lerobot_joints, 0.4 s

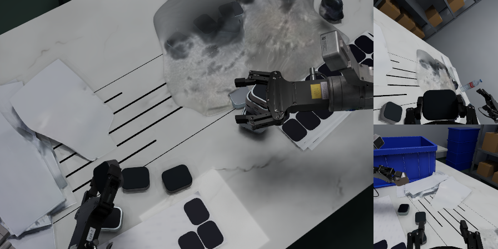R joints 10 82 -36 -108 65 -12 32, 417 -193 232, 51 83 -23, 85 -52 3, 61. L joints 14 33 11 -125 -86 21 9, 417 72 197, 75 -64 -15, -27 -51 82, 58. Camera 155 65 864, 38 -21 -90, -49 -87 0
{"right_j1.pos": 10.4, "right_j2.pos": 81.5, "right_j3.pos": -35.9, "right_j4.pos": -108.4, "right_j5.pos": 65.1, "right_j6.pos": -11.6, "right_j7.pos": 31.5, "right_grip.pos": 87, "left_j1.pos": 14.4, "left_j2.pos": 33.0, "left_j3.pos": 11.5, "left_j4.pos": -125.4, "left_j5.pos": -86.0, "left_j6.pos": 21.1, "left_j7.pos": 9.2, "left_grip.pos": 82}

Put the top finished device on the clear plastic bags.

{"right_j1.pos": 10.1, "right_j2.pos": 90.5, "right_j3.pos": -35.2, "right_j4.pos": -115.0, "right_j5.pos": 71.7, "right_j6.pos": 1.9, "right_j7.pos": 19.0, "right_grip.pos": 88, "left_j1.pos": 12.8, "left_j2.pos": 37.3, "left_j3.pos": 11.8, "left_j4.pos": -127.1, "left_j5.pos": -79.1, "left_j6.pos": 24.2, "left_j7.pos": 21.0, "left_grip.pos": 23}
